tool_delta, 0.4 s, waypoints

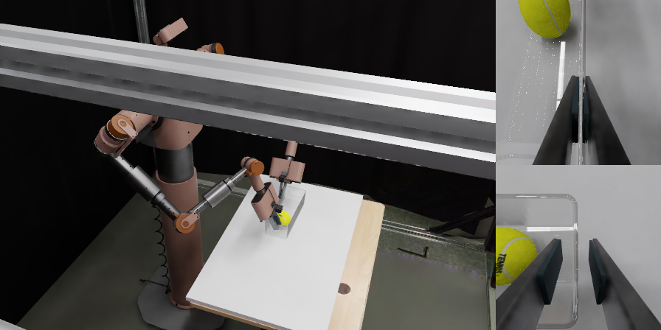R 115 1257 1417, 40 90 -16, -38 1 -92, 24. L 144 1272 1623, -22 76 -61, -92 4 38, 2. Camera 1328, 0 56 83, 100 0 0

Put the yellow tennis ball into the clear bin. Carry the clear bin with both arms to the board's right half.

R493499511500500500488 L500500500500500500498
